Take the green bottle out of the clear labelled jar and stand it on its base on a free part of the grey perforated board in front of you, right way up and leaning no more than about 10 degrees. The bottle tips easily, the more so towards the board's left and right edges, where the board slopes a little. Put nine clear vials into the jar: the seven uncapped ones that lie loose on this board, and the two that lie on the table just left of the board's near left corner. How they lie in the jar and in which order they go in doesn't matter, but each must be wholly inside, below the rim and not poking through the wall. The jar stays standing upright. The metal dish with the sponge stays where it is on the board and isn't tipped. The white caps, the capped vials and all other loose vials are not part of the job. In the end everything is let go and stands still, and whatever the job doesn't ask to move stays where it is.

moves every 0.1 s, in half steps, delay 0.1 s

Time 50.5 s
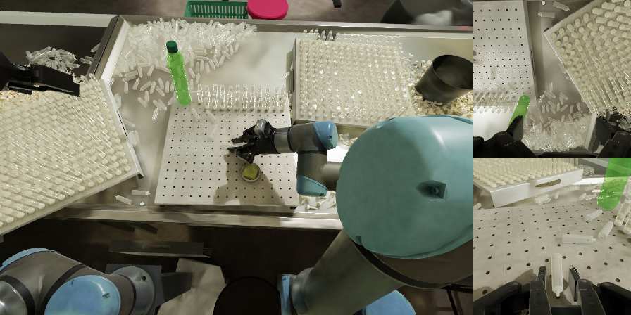C564 R501672343421557523528499596030 L417588328503588548400501504088

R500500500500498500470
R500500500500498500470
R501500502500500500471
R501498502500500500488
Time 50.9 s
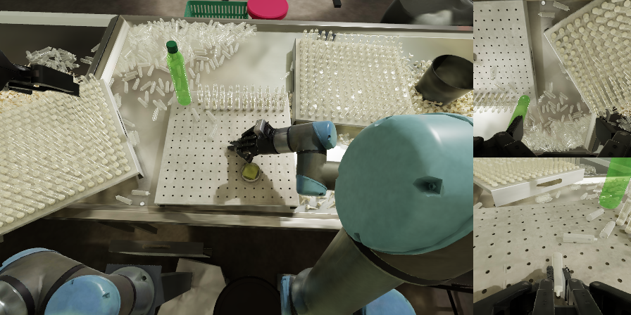C564 R500672343421557522527500596013 L417588328503588548400501504088

R504488499500500500488
R508478498500500500488
R516454497
R521442494
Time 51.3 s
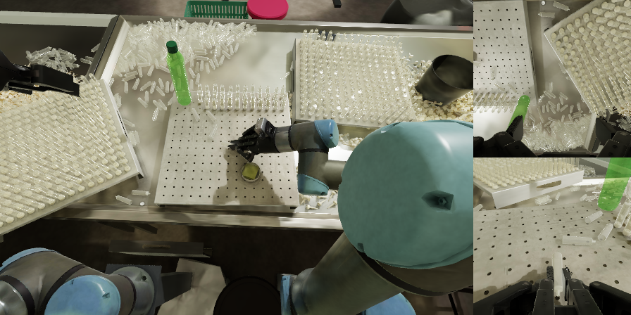C564 R501670343421557522527500596013 L417588328503588548400501504088

R523438493
R519444494
R513460496
R510470497
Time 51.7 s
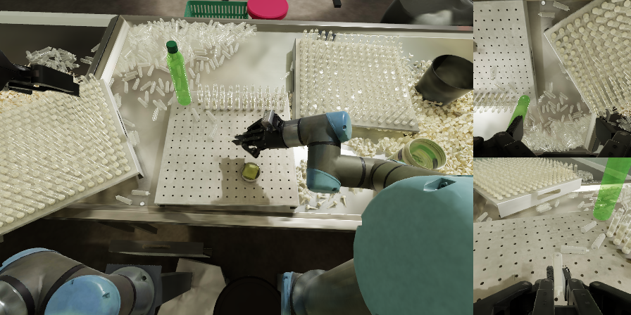C564 R505660342421557522527500596013 L417588328503588548400501504088

R506486498
R502494501
hold
hold
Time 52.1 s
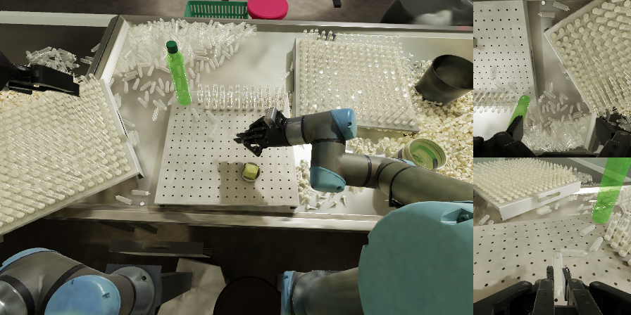C564 R506657342421557523527500596013 L417588328503588548400501504088

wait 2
R515492500
R529484498
R563470494498500494490
R583466490497500490490
R623464487494500481490
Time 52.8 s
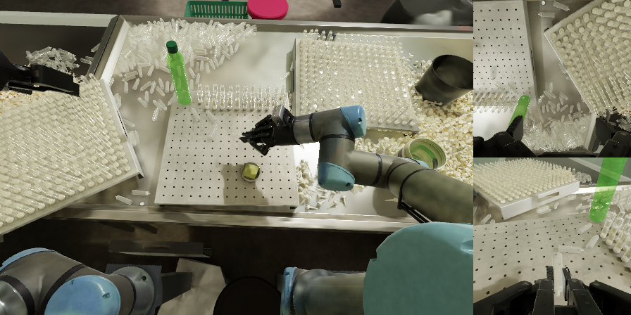C564 R513654341422559522527500596013 L417588328503588548400501504088

R642470485493500475490
R662472483493500469490
R663476481493500469490
R665476480492500467490
